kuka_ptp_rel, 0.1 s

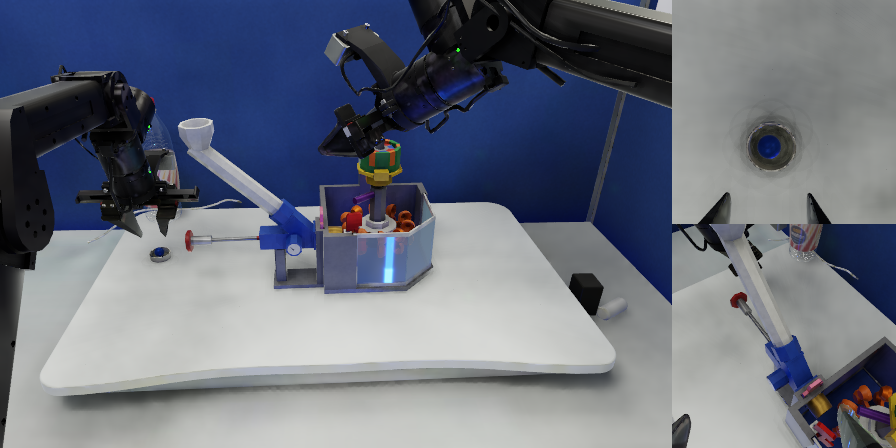R joints 30 94 103 -44 -19 -15, 384 -22 256, 48 66 -58, 81 -59 0, 72. L joints -2 130 126 -64 -2 -1, 525 268 62, 34 -2 -94, -4 -100 0, 39. Camera -209 29 465, 88 -6 -48, -7 -100 0

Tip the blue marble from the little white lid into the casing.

R: GRIP(73.5)
L: PTP_REL {A1 -0.05, A2 0.80, A3 -0.13, A4 0.97, A5 -0.33, A6 -1.00}
L: GRIP(21.5)
